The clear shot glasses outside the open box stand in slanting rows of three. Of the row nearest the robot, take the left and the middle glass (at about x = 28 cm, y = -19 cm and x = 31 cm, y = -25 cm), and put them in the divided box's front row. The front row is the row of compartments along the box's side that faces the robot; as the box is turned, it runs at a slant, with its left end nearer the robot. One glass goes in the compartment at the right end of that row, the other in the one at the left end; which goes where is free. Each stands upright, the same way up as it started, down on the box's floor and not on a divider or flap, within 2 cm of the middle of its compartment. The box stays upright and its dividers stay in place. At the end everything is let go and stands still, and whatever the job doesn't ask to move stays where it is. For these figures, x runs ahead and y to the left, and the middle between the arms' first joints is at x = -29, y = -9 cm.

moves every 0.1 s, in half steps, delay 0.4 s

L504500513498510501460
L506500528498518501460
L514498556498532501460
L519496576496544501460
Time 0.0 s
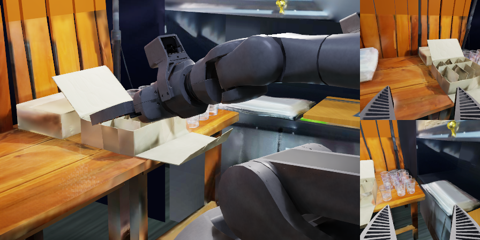C517 R574573593443537573579499562119e657520455 L473576513444539573578497562119e570518386

L523494589492550502460
L524494593490552503480
L527494596489552505500
L528494598489550505500
L531496602485548506500
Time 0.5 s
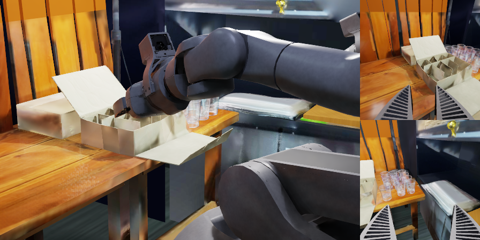C517 R574573593443537573579499562119e657520455 L476577523463543583591499541036e556527385

L531496603484548509500
L532494605480546512500e289490628
L528494608477544515500e296464653
L518494609476538519500
L513488615476534519500
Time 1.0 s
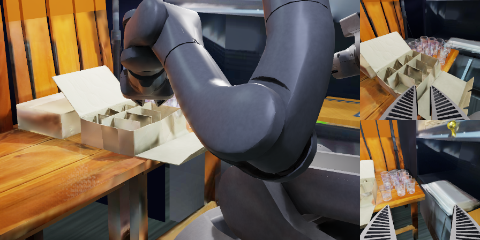C517 R574573593443537573579499562119e657520455 L485578544497551586600502502025e518543395

L517486620477528521500e381426712
L519484626475526523500e400394723
L520488631474520526500e420348734
L518490638473516528500e454314743
L508492633475510530500e494322732
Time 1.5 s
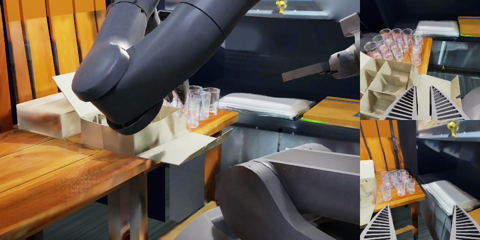C517 R574573593443537573579499562119e657520455 L500584570525571566592504461025e473535436

L503490628478506531500e535340714
L499476606488502524500e549384654
L506472575496500514500
L507488533
L505496511
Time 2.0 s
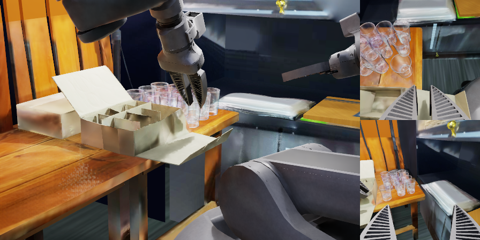C517 R574573593443537573579499562119e657520455 L510592592522588542585504447025e461511482

hold
hold
hold
L500512506
L501526512
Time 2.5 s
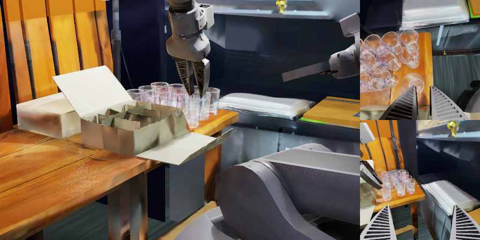C517 R574573593443537573579499562119e657520455 L511589604514591538584509446025e468497501

L507534517
L509538516e511486516
L510536514e511480518
L501516525
L503510518
L505510509
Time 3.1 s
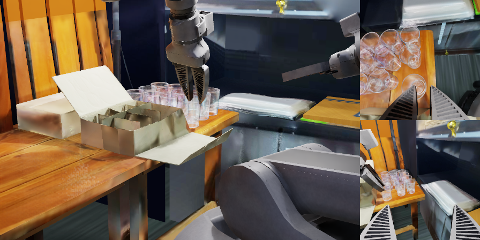C517 R574573593443537573579499562119e657520455 L512595605514592537584509446025e470497503

L504506505500500500495
L504504501500500500495e503488503
L504502501500502500494e501488502
L498492507502500499494
L497496505502500499494
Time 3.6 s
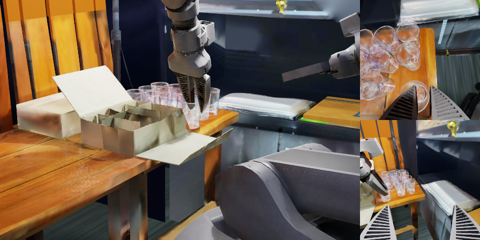C517 R574573593443537573579499562119e657520455 L512599608514591538584510447023e472496506

L499498502502500499495
L501500502500500500495
L501500502500500500495
L501500502500500500495
L500500500500500500495
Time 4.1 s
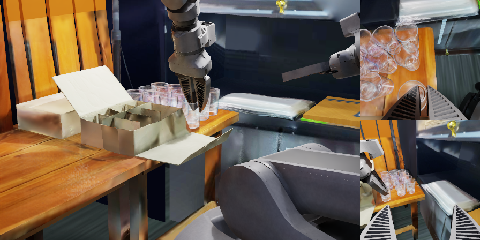C517 R574573593443537573579499562119e657520455 L512600608514592538584509446012e472494506

L500500500500500500495
L500500500500500500495
L500480500500500500507
L500462500
L502428501
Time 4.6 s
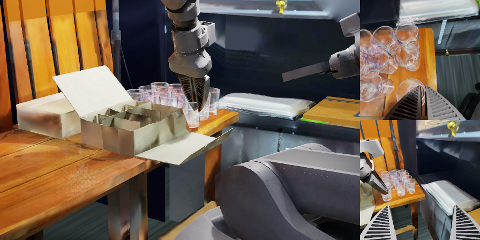C517 R574573593443537573579499562119e657520455 L512600609514591538584509446007e472494506

L502406499e495432497
L477406486e483422478
L446414478
L419456454
L406496437
L417510448e462476432
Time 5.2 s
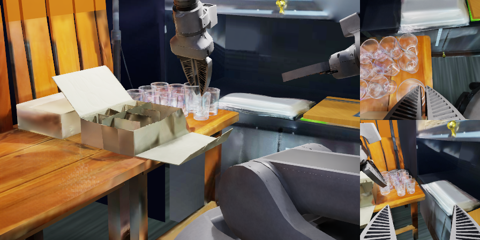C517 R574573593443537573579499562119e657520455 L513587607515592537584508446007e471487505

L443504468e478474452
L474490491
L492490500
L501496502
hold
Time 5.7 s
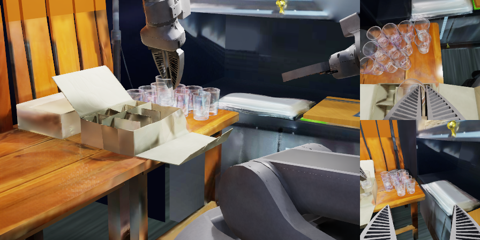C517 R574573593443537573579499562119e657520455 L495582595514592537584509446007e462478492

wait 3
L499514502
L497528505
L496552501
L498564501
L500566500
L502560499
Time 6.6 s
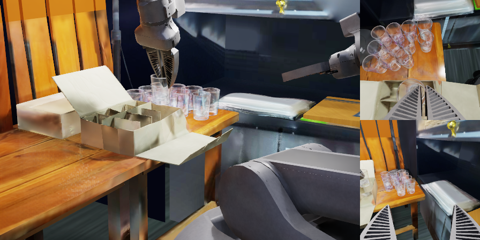C517 R574573593443537573579499562119e657520455 L493582595514591538584510446007e461477490

L502546499
L502534499
L500522500
L500518500
L500512500500500500514
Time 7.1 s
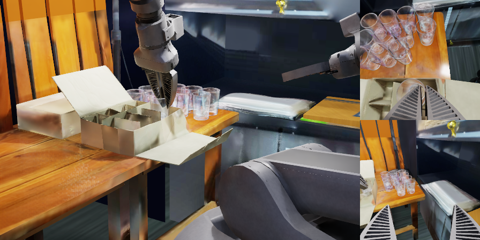C517 R574573593443537573579499562119e657520455 L492595596514591538584510446007e461483491

L500508500500500500513
L499504498500500500509
L499504498
L499506498
L499506498
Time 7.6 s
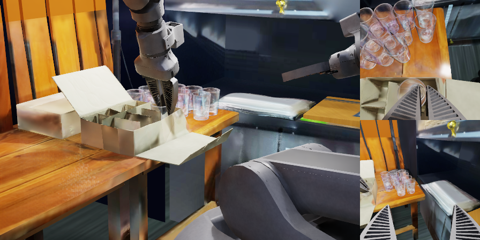C517 R574573593443537573579499562119e657520455 L493599596514591538584509446014e462485492

L499504498
L499504498
L499504498
L499504498
L499504498
L499504498
L498504499
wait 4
L501484496
L500468492
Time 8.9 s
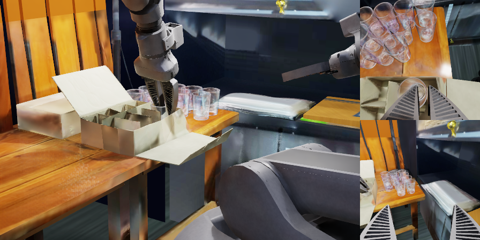C517 R574573593443537573579499562119e657520455 L492599596514591538584510446018e462485492

L500442492
L502426493
L530442527500500500506
L555466557500500500506
L581492581
L592506591
L592512584
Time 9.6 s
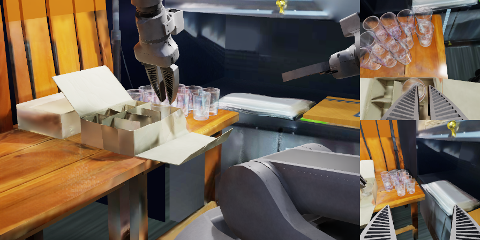C517 R574573593443537573579499562119e657520455 L493589595514591538584509446019e462481491

L586510576
L563506555
L548504537
L524502518
L510500506e513490509
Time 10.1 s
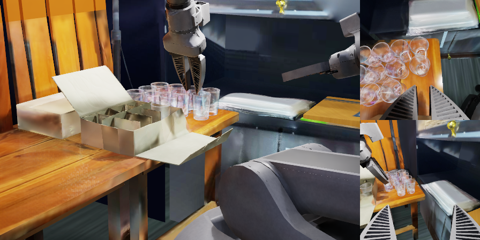C517 R574573593443537573579499562119e657520455 L511588615514591538584509447023e475481509

Le505490503
L500492506
L501494504
L502496501
L502496501
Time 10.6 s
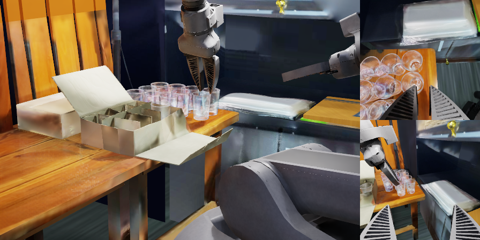C517 R574573593443537573579499562119e657520455 L518590621514592537584509446023e484481517

L502496501
L502496501
L502496501
L502496501
L502496501
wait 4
L502514506
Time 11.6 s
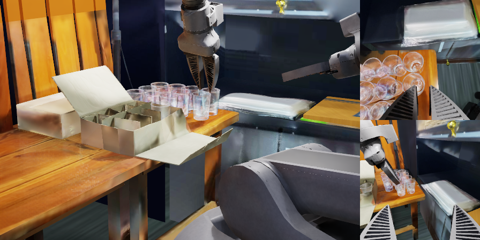C517 R574573593443537573579499562119e657520455 L518589621514591538584509446023e485481517

L503528510
L507538510
L507540510
L509538510
L507536510
L506526507
L505518503
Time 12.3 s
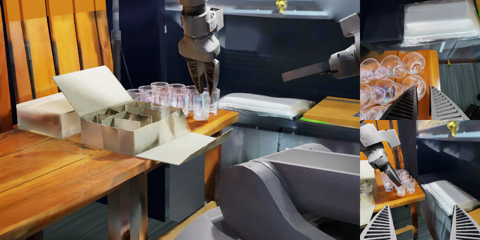C517 R574573593443537573579499562119e657520455 L519594624514591538584509446023e487483519

L504510499500500500495
L501506498500500500495
L499504498500500500494
L499504498498500501494
L499502498498500501495
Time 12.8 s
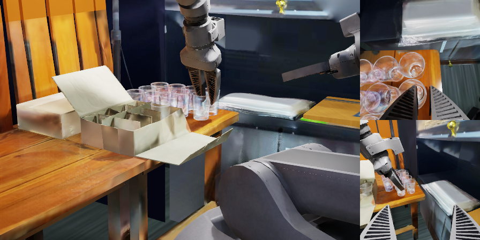C517 R574573593443537573579499562119e657520455 L520599626514591538584509446023e490486521

L499502498500500500495
L498502499500500500495
L498502499500500500495
L499502498500500500495
L499502498500500500495
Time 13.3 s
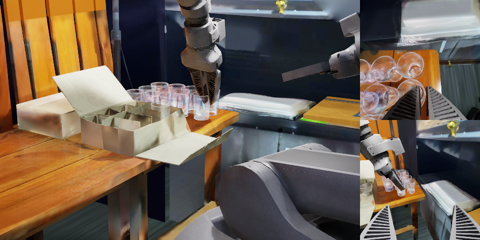C517 R574573593443537573579499562119e657520455 L520600626515591538584509446011e491486521

L499502498500500500495
L501484498498500501507
L503466495
L507430496
L505408495
L483406478
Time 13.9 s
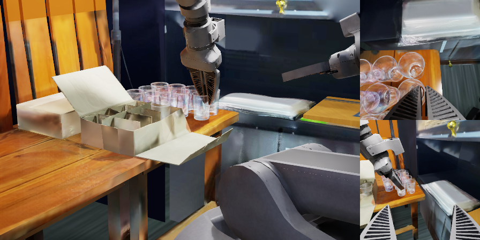C517 R574573593443537573579499562119e657520455 L520599626514591538584509446007e490485521

L467414457
L433450423
L410478401
L395498384e398486387
L397502384e413482381
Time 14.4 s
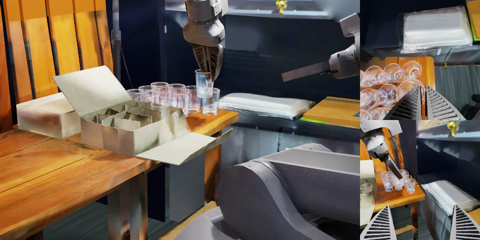C517 R574573593443537573579499562119e657520455 L521581622515591538584508446007e486477517

L398496389
L402496388
L400500389
L400498389
L409502397
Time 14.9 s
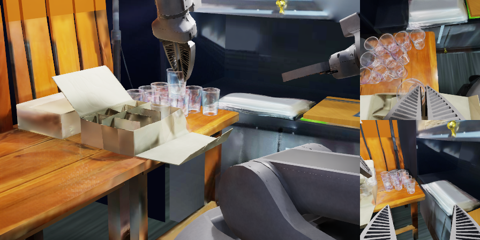C517 R574573593443537573579499562119e657520455 L501578597515592537584509446007e465472494

L417508403
L439510430
L458508454
L480502479
L493500491
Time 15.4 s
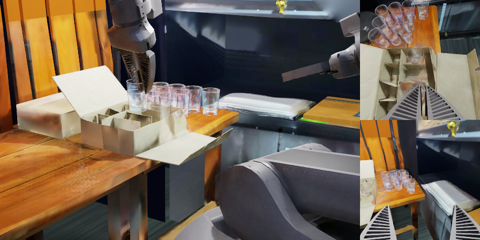C517 R574573593443537573579499562119e657520455 L479579570514592537584509446007e455471465

hold
hold
hold
L498514501
L498528501
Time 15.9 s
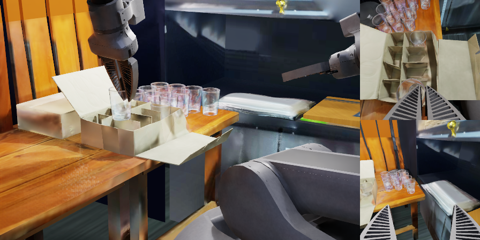C517 R574573593443537573579499562119e657520455 L472581562514592537584509447007e455472454

L499552498
L498564501
L499566498
L501560498
L501546498
L501534498
L500522500
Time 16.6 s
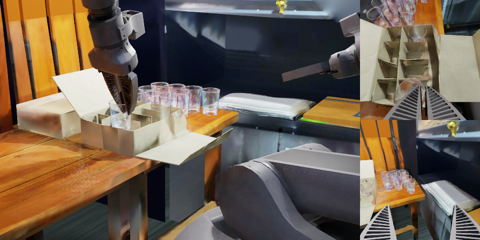C517 R574573593443537573579499562119e657520455 L471590562514591538584509446007e454476455

L500516500
L498510501500500500514e499512496
L498506499500500500513e499510496
L500510492498500501509
L500506492
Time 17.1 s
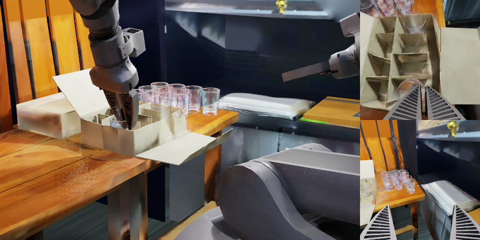C517 R574573593443537573579499562119e657520455 L472598562514591538584509446007e454480457

L500506494
L498506494
L496504495
L496504495
L499504496
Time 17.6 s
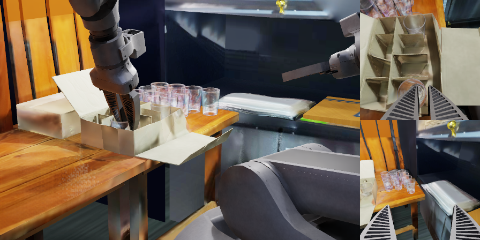C517 R574573593443537573579499562119e657520455 L472599563514591538584509446018e454481457

L499504496
L499504496
L499504496
L499504496
L499504496
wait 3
L498482492
L494462487
L491426482502500499540
L488402479502500499540
L485412483502498501524
L487430489502498501506
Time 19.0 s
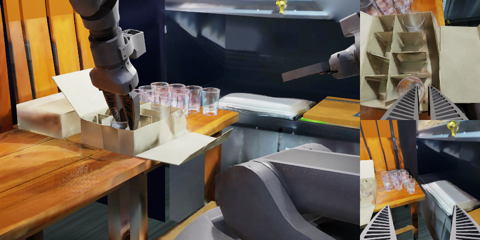C517 R574573593443537573579499562119e657520455 L471598561514592537584509446019e454480455

L496462493
L500484500
L502494501
L502496501
L502496501
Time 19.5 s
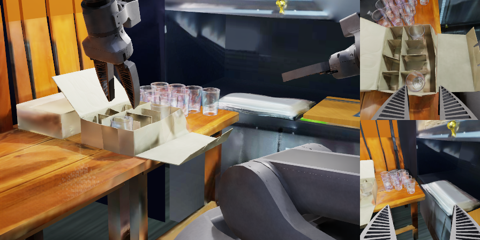C517 R574573593443537573579499562119e657520455 L469581556514591538584510446058e455474447

L502496501
L502496501
L502496501
L502496501
L502496501
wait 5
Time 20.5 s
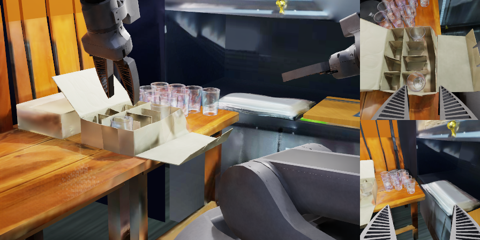C517 R574573593443537573579499562119e657520455 L469579556514591538584510446058e455473446

hold
hold
hold
hold
hold
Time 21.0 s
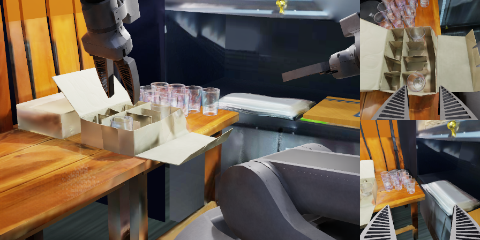C517 R574573593443537573579499562119e657520455 L469579556514591538584510446058e455473446

hold
hold
hold
hold
hold
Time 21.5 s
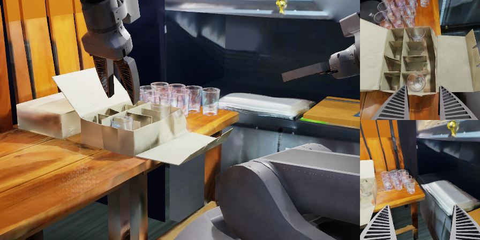C517 R574573593443537573579499562119e657520455 L469579556514591538584510446058e455473446

done
